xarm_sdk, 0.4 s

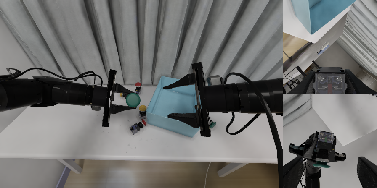R 292 -86 279, 37 82 -45, -63 -14 -76, 67. L 336 19 240, 17 -93 -34, 73 -11 67, 34. Camera 88 -8 486, 75 0 -66, -1 -100 0
right.set_servo_cartesian([291.8, -86.4, 279.1, -120.4, 27.7, -39.4])
right.set_gripper_position(562)
left.set_servo_cartesian([336.1, 18.7, 240.0, 116.6, 41.1, 28.4])
left.set_gripper_position(290)

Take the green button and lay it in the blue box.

right.set_servo_cartesian([294.3, -54.5, 314.4, -111.3, 42.0, -28.6])
right.set_gripper_position(558)
left.set_servo_cartesian([333.9, 9.2, 272.9, 106.6, 43.5, 21.6])
left.set_gripper_position(0)
